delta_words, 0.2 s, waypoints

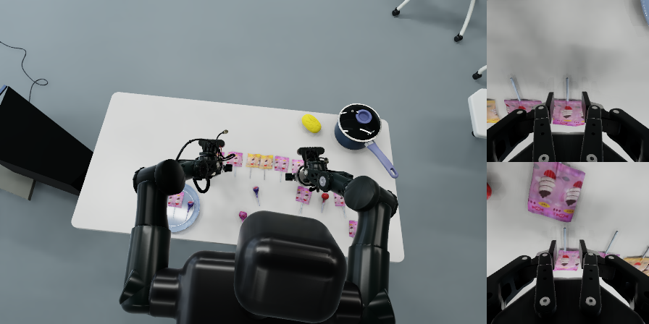R 229 1234 443, -1 96 28, -100 0 -2, 33. L -96 1236 478, 2 96 29, -100 0 6, 39. Camera 1268, 1 92 38, 100 -1 0

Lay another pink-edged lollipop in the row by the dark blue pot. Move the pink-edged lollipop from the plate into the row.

R left 25 up 23 near 35 tipnear 1 cw 1 tipleft 1 open 1 L left 27 up 25 near 27 tipaway 0 open 2
